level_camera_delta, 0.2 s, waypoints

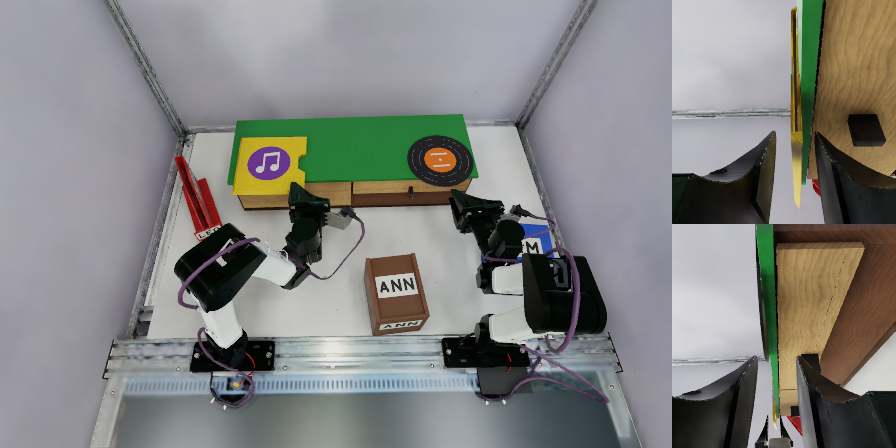R 291 803 536, -15 4 99, 1 100 -4, 31. L -118 789 554, -2 0 100, -2 100 0, 31. Camera 956, -2 87 50, 100 2 0

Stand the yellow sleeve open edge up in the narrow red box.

R499492499503500500499 L500500500500500500499
